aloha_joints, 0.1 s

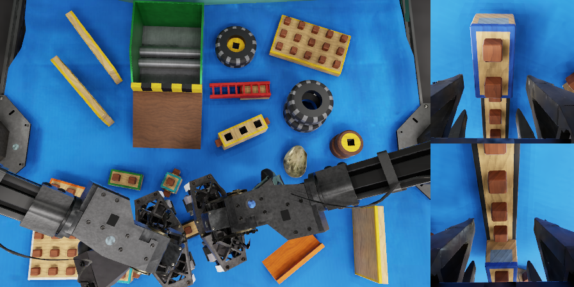R joints 16 28 0 4 45 170, -151 22 40, -12 26 -96, -92 -40 0, 47. L joints -23 21 8 0 61 133, -171 78 54, 0 0 -100, 92 40 0, 52. Camera -134 11 681, 21 -2 -98, 1 -100 2
[-0.410, 0.370, 0.131, 0.003, 1.066, 2.320, 0.85, 0.286, 0.496, 0.006, 0.068, 0.792, 2.973, 0.78]

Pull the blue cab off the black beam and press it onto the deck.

[-0.412, 0.363, 0.146, -0.003, 1.052, 2.327, 0.85, 0.278, 0.523, 0.028, 0.076, 0.760, 2.956, 0.77]
